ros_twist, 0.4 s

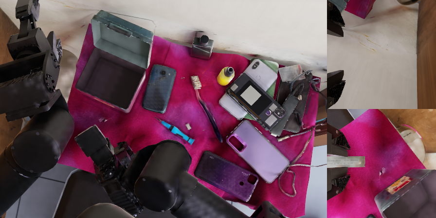R 202 146 45, 25 31 -92, 79 -61 1, 19. L 417 339 262, 68 31 -67, 51 45 73, 62. Camera 200 9 1060, 14 5 -99, 32 -95 0

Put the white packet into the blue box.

right_twist: {linear: {x: 0.058, y: 0.023, z: 0.047}, angular: {x: 0.11, y: -0.05, z: -0.02}}
right_gripper: {position: 0.000}
left_twist: {linear: {x: 0.000, y: 0.000, z: 0.000}, angular: {x: 0.00, y: 0.00, z: 0.00}}
left_gripper: {position: 0.062}
